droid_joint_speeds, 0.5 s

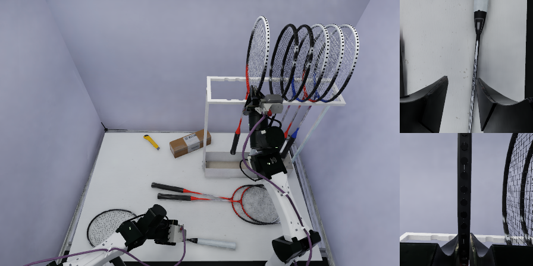R joints 22 98 120 10 16 -10, 460 -174 631, 84 5 54, 6 -100 0, 6. L joints -46 58 34 -28 21 46, 158 96 96, 17 -68 -71, -96 3 -27, 39. Camera -124 -2 1129, 62 0 -78, 2 -100 2

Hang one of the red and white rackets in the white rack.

[-0.01, -0.01, -0.03, 0.03, 0.02, -0.01, 1.00, -0.03, 0.27, 0.08, -0.03, 0.02, 0.01, 0.60]
